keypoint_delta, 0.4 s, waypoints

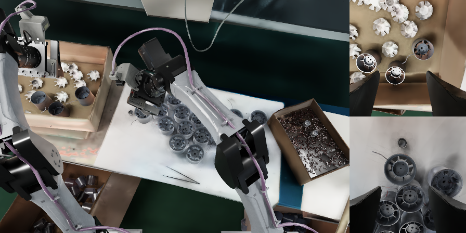R -88 713 366, -56 82 9, 18 1 98, 68. L -372 623 425, 7 83 56, 99 0 -11, 66. Camera 814, 0 91 41, 100 0 0

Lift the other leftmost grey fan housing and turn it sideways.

R481504502504498486488498488 L500500500505500499496500500
